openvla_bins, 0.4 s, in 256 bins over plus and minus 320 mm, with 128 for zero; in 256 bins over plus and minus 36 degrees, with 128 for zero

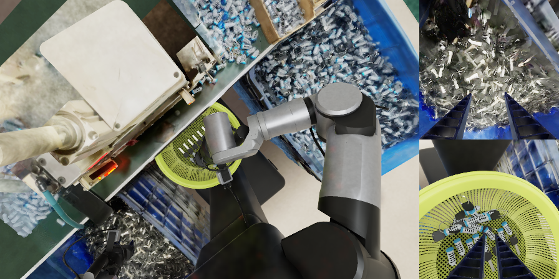R -6 75 826, -8 32 94, -90 39 -21, 18. L -370 450 982, -1 -10 99, 100 4 1, 54. Camera 756, 0 17 -99

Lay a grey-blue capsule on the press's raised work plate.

114 134 139 190 138 62 42 128 128 128 128 128 128 136
